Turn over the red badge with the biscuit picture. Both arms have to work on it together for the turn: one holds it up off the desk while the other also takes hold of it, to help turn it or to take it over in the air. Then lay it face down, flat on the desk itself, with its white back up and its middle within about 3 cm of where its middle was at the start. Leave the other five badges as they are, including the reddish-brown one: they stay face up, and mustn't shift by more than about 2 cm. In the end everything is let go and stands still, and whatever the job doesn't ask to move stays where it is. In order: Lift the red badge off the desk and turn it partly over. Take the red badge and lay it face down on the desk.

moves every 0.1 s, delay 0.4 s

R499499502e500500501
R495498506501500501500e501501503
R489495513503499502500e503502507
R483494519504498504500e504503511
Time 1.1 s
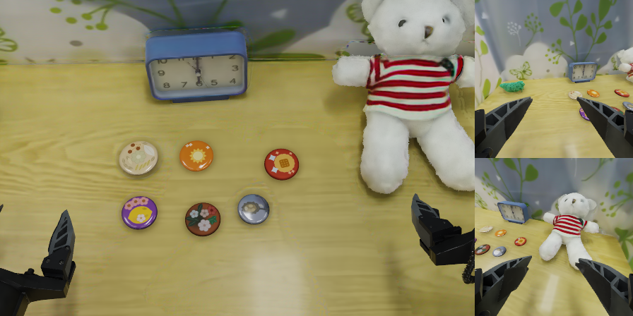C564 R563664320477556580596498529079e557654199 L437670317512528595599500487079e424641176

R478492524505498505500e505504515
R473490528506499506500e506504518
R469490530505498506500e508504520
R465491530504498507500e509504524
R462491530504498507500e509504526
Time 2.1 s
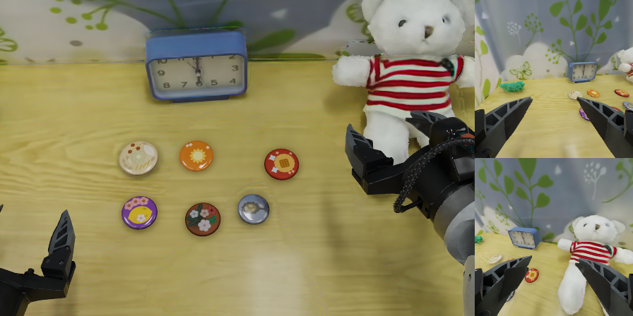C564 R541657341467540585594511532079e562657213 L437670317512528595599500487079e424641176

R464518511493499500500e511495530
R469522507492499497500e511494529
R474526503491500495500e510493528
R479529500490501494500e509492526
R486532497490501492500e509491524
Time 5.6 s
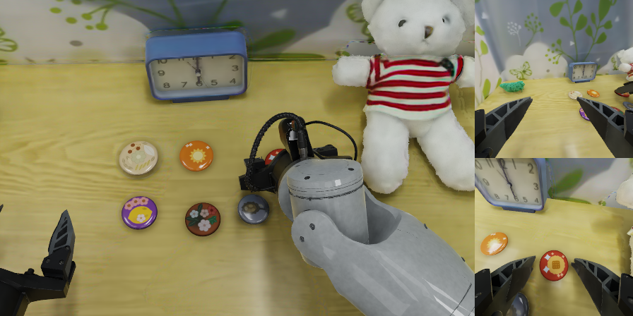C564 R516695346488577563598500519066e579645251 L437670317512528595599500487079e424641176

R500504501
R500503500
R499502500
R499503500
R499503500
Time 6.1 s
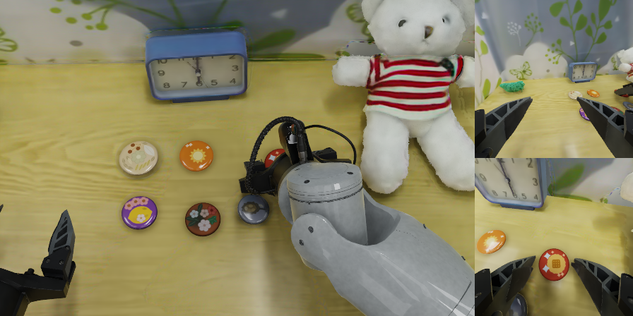C564 R516697346488577563598500519066e580644251 L437670317512528595599500487079e424641176

R500500500
hold
hold
hold
R500500500500500500479
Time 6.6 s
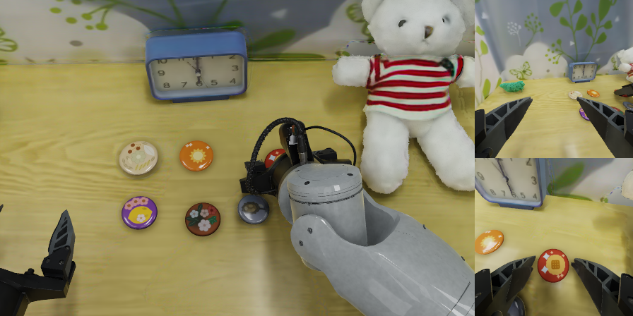C564 R516698346488576563598500519066e580644251 L437670317512528595599500487079e424641176

R500500500500500500479
R500500500500500500488
R500500500500500500494
R500500500500500500494
R500500500500500500494
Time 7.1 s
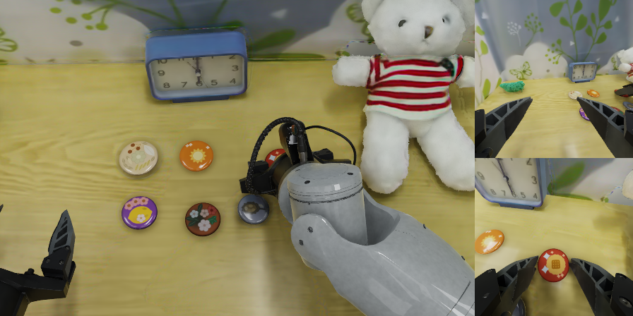C564 R516698346488577563598500519053e580644252 L437670317512528595599500487079e424641176

R500487500500500500504 L505498501501502499500
R499473499 L510496501502504497500
R496465501504501507500 L516493502503506495500
R495465500506502514500 L519493502503507495500
R498476497504502517500 L521492502503507495500
R498483497504502518500 L521492502503508495500
R499487497504502518500 L520492503504508494500
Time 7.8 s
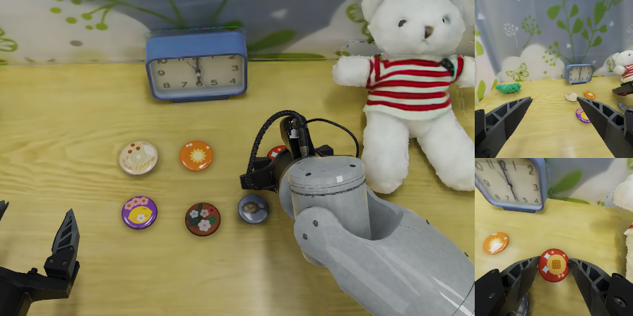C564 R516692346487576563598502518050e581644251 L439668317517526595599497484079e424641176

R498487496503502518500 L519493503504507494500
R498487496502502518500 L519494503503508495500
R497486496501501519500 L519493503503508495500
R498487496500501519500 L518493503503508495500
R498487496500501518500 L518493502503508495500
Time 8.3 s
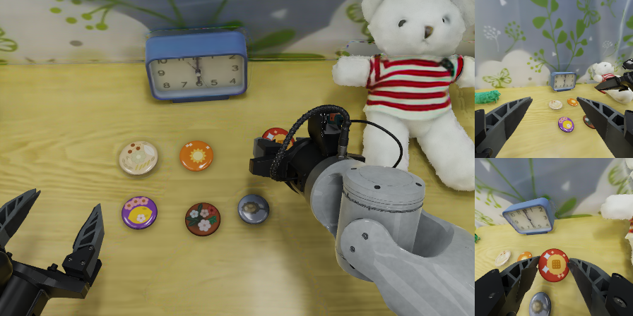C564 R513680345467563570594531516050e588640243 L450664318531517593595489470079e421643178

R497488495500501518500 L517493503503508495500
R498489496499501519500 L517494503502508494500
R498489495498500519500 L517494503502508495500
R498489496498500518500 L517493503503508495500
R497489496497500518500 L516493503503508495500
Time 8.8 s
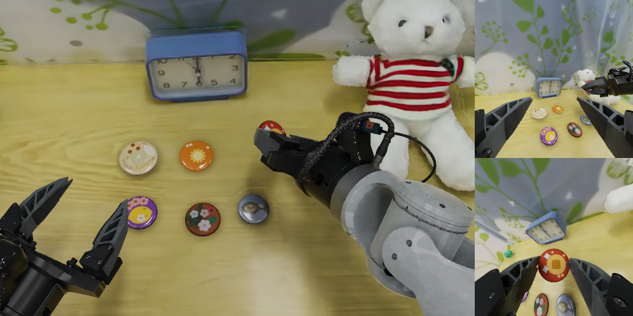C564 R511672343448546572577562515050e592638235 L459660319546509588588482456079e419645183

R495488495496499519500 L515495503503508495500
R494488494496498519500 L515494503503508495500
R495489495495498518500 L515495503502508495500
R494489494494498518500 L515494503502509495500
R493488494495498518500 L515495503502509495500
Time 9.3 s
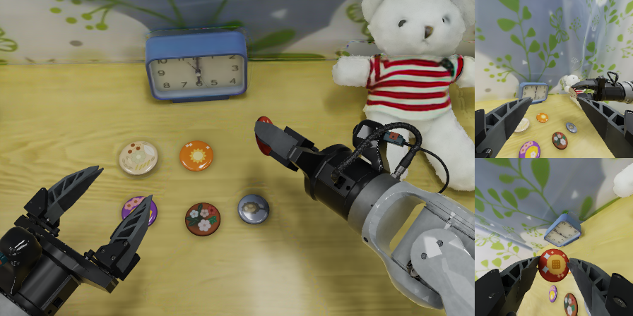C564 R508665341434528570551585513050e592639229 L468656320559500581579476443079e417649189

R492489493494497518500 L514495504502508496500
R493489493493497517500 L514495504502508496500
R492488493493497517500 L513495503502509495500
R491489492493496517500 L513496503502509495500
R491490492492495516500 L513496504502508496500
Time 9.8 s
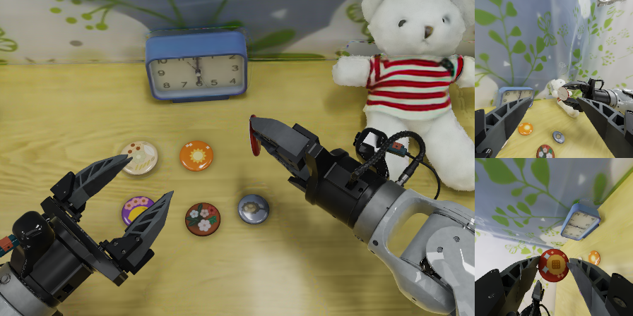C564 R504659337424510565518598506050e590641227 L475653321570491571566472431079e415653197

R490490492491495516500 L513496504502508496500
R489489491491495516500 L512496503502509496500
R488490490490494515500 L511496504502509496500
R488491489490493515500 L511496504502509496500
R487491489490494514500 L511497504502509496500
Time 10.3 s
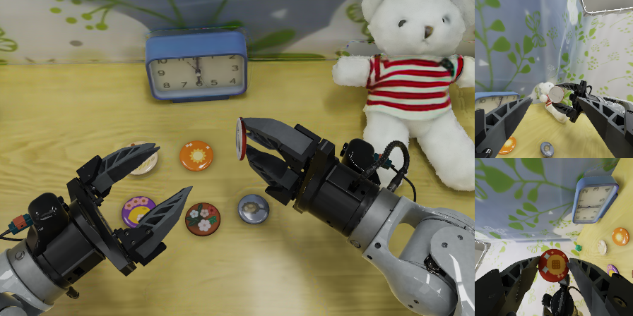C564 R500653333419494558487599491050e586645226 L482651322579482559552469420079e415656206

R492495494494497508500 L507498503501505497500
R494496495497497505500 L508498504500503498500
R494495496496497505500 L511497503500504498500
R494497496496498504500 L511496503501504498500
R496497497498498503500 L508497503501503499500
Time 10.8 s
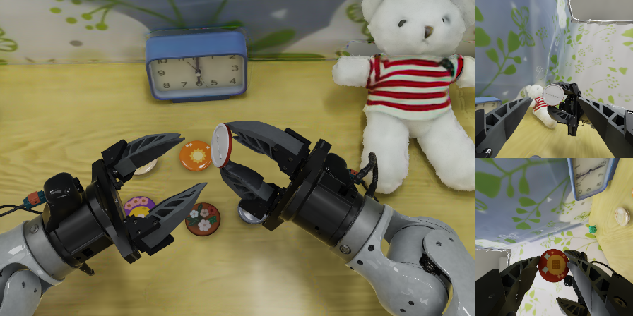C564 R494648328416482552464589472050e584647226 L487649324585474545537469412079e415659216

R497498498 L506498503
L505498502
L506498502
L506498502
L506498502
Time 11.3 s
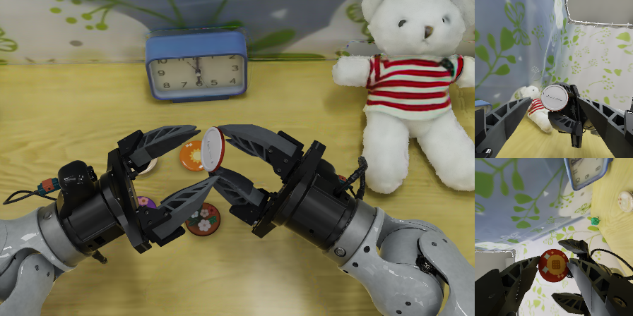C564 R492647326416479549459585466050e583647226 L491647325587472541532469410079e417660221

L505498502
L504499501
L502500501
hold
hold
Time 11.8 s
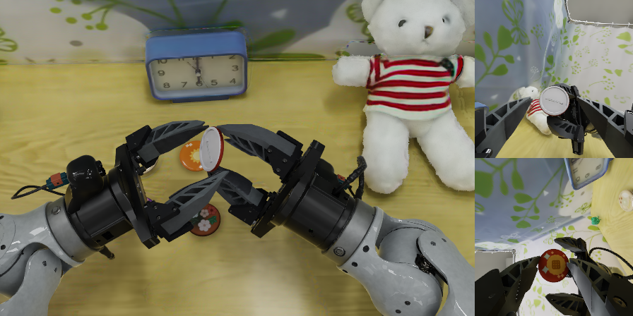C564 R492647326416479549459585466050e583647226 L494646326587472540531469410079e418660222

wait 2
L501500500500500500466
L500500500500500500466
L500500500500500500480
L500500499500500500495
L500500499500500500495
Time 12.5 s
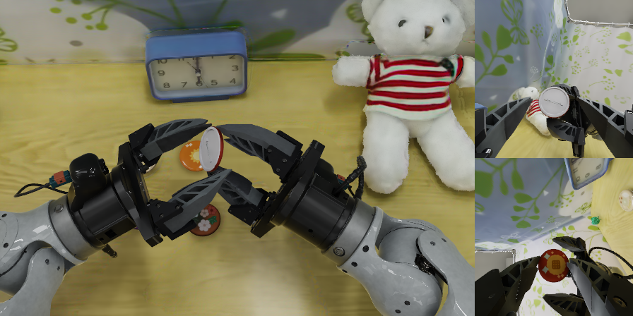C564 R492647326416479549459585466050e583647227 L494646326587471540531469410072e418660223

L500500499500500500495
L500500499500500500505
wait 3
R501500500500500500521
R501500500500500500521
R501500500500500500513
hold
hold
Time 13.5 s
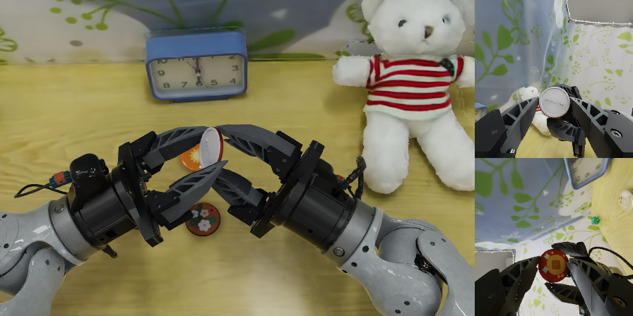C564 R492647326416479549459585466054e583647227 L494646326587472541532469410051e418660223

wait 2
R511501500500502500500
R523502500500503500500
R531502500500509501500 L505507505499500504500
R535502502500516501500 L511513510499500508500
R523502498499512500500 L508510509499500507500
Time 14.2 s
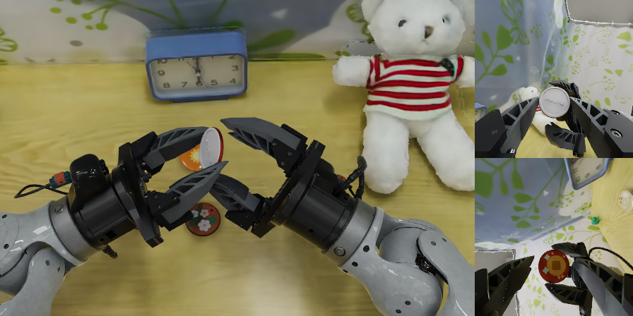C564 R493647326416479550459585466070e583647226 L494646326587471540532469410051e418660223

R524501498500509500500 L510513510499500509500
R531499500501511500500 L514519514499500513500
R530501500500511500500 L514517513499500511500
R530500499499510500500 L512517513499500511500
R534499500499511500500 L513520513499500514500
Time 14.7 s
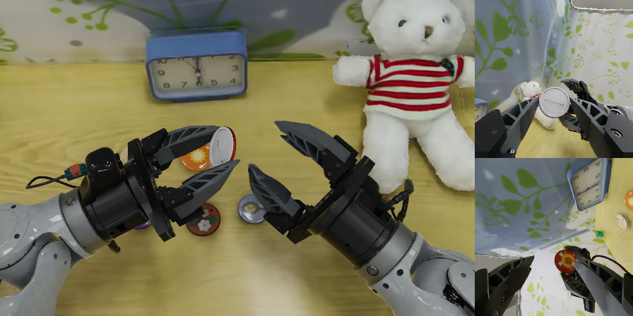C564 R507647327427478564452584475070e586643216 L498651329589481541534471411051e418660226

R530499500500510500500 L512516512499501512500
R530499500500509500500 L511516511499501512500
R534498501500509500500 L511520512499501514500
R531499501500508500500 L510516510499501512500
R527499500499507499500 L511519511499502513500
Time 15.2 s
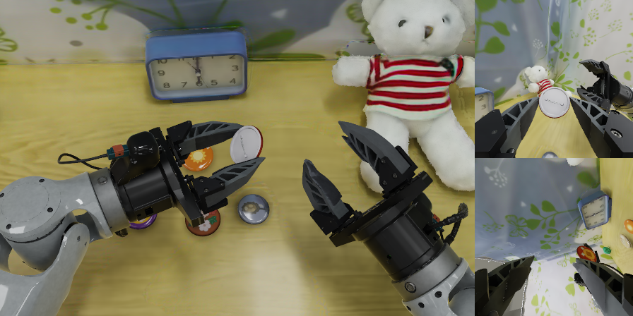C564 R524647328441478577448584484070e588639207 L505661335591503540540478411051e418660234

R527499500499507500500 L513524512499502517500
R516498500500504500500 L513525512498503518500
R505500500 L512524510498504518500
L509524510498504518500
L509524508498504518500
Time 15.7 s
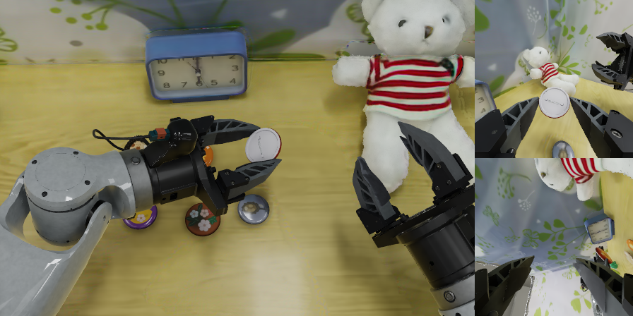C564 R540647328453479585447584492070e589635201 L510672340589527538542486410051e418658244

L507523507498504517500
L506520505498504514500
L504517505499504511500
L503514503499502506500
L501511502
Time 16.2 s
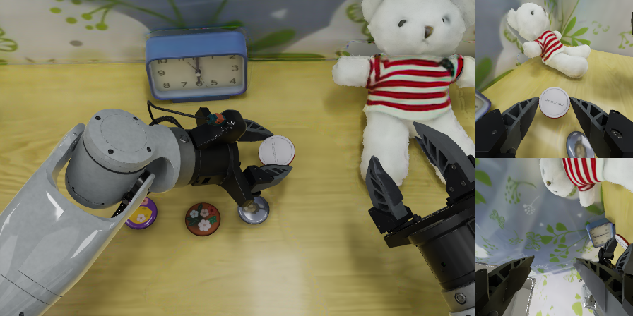C564 R542647328454479586447584493070e589634200 L515686344576557531539496408051e421653257

L500510501
L500509502
L500508501
L500507500
L500506500
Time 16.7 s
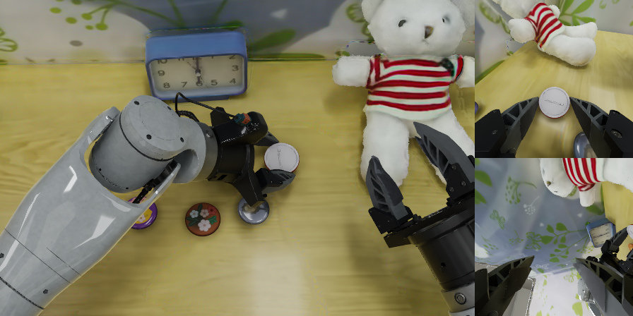C564 R542646328455479587447584493070e589635200 L517693345570567527536500407051e424651264

L500507500
L500507501
L500505501
L500502500
hold
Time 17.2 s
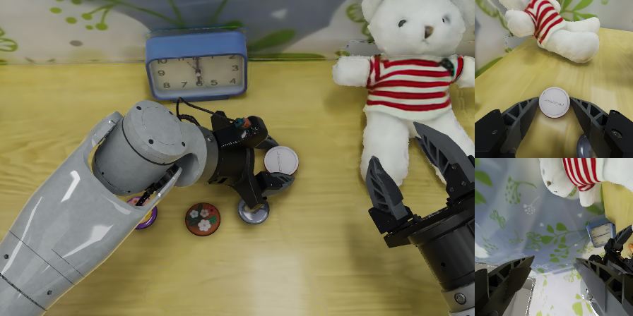C564 R542647328455479587447584493070e589635200 L517696346570567527536500407051e425651264

hold
hold
L500501500500500501514
L500501500500500501512
L501500500500500500507
hold
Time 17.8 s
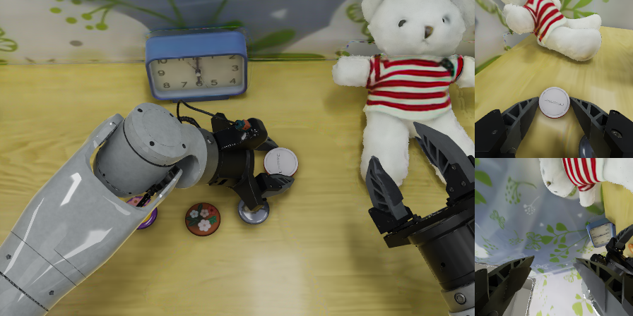C564 R542647328455479587447584493070e589635200 L517698346570567526536499407051e425651264

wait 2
L496488500
L492476500
L481462502503500494500
L471455503505500490500
L461460502504500491500
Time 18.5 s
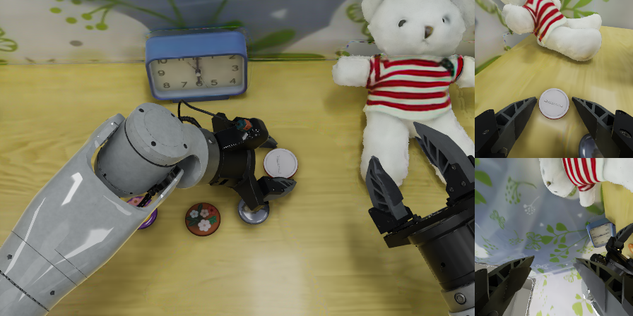C564 R542647328455479587447584493070e589635200 L517697345569567526536500407062e425651263

L461462500504500492500
L465470501503499495500
L471477500503499496500
L485487500502500497500
L494495501
